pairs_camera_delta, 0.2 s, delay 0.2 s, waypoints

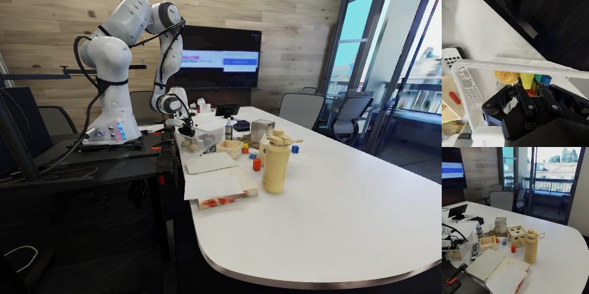R -214 -39 1114, 10 87 48, -83 -20 53, 29. Camera 448, 0 -92 -39

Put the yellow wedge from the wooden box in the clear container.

position x=+2 y=+4 z=+0 rotation rx=+1.0 ry=+1.5 rz=-0.4 grip=-29
